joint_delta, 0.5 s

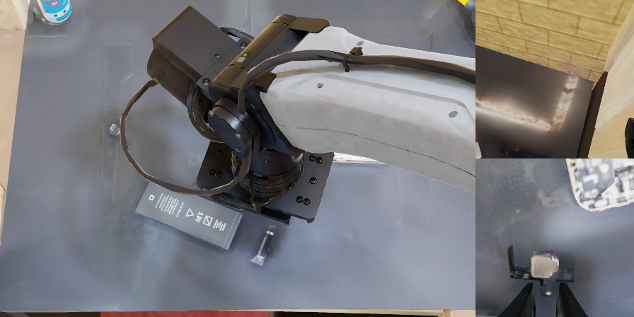R joints 30 95 52 -47 -1 66, 228 -99 13, -1 1 -100, -60 -80 0, 16. L joints 18 52 64 -49 14 9, 273 279 292, 81 1 -59, 3 -100 2, 98. Camera 32 -5 700, 33 -12 -94, -32 -95 1

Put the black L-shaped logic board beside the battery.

R478430521471494458540
